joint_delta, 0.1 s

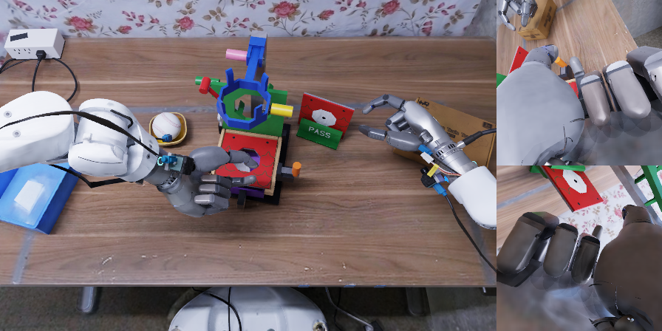R joints 6 -76 -107 -87 39 37 -22, 596 -263 182, 29 85 -44, -93 36 6, 34, tips -49 -138 235, -46 -183 235, -19 -143 134, -1 -140 129, 18 -149 122. L joints -41 57 110 -113 -161 33 43, 454 -18 245, 7 -99 -14, -35 11 -93, 20, tips -57 150 224, -55 178 224, -29 149 127, -8 150 123, 8 157 114. Camera 149 -4 863, 46 -1 -89, -4 -100 -1

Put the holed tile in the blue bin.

R500500500500500500500503t500499500i500501500m500500500 L520513518442514400522502t500501500i500499500
